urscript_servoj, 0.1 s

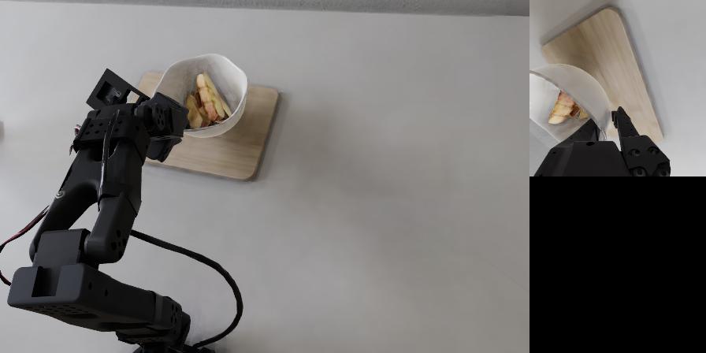R joints -20 -3 18 43 144, 246 90 63, 46 14 -87, -85 35 -39, 6. Camera 27 -158 488, 40 25 -88, 30 -94 -13
servoj([-0.3492, -0.0468, 0.3151, 0.7511, 2.5174])
rq_move(243)

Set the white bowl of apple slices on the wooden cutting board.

servoj([-0.4028, 0.0155, 0.2537, 0.7546, 2.5221])
rq_move(255)
